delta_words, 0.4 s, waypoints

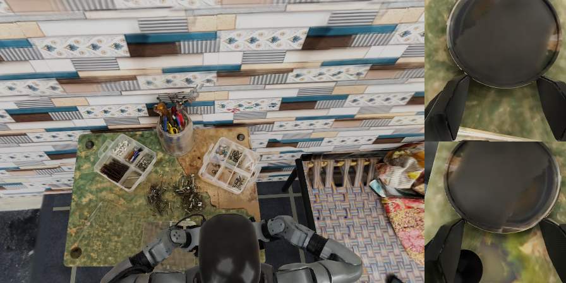R 104 1082 197, -68 73 -8, -13 -1 99, 64. L 2 1084 184, 66 75 6, 12 -3 -99, 60. Camera 1095, 1 89 45, 100 -1 0

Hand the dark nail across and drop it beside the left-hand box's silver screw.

R right 17 up 20 away 5 cw 1 tipright 1 close 1 L left 13 up 23 away 2 tipaway 1
